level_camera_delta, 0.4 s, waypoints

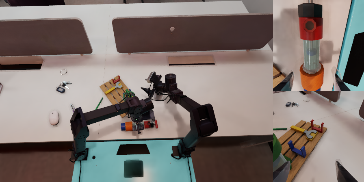R 47 829 502, -84 35 42, 44 0 90, 66. L -3 872 262, 6 100 -6, 11 -7 -99, 58. Camera 968, -1 88 48, 100 1 0

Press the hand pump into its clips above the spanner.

R499498500501499501501 L501500500500500499499
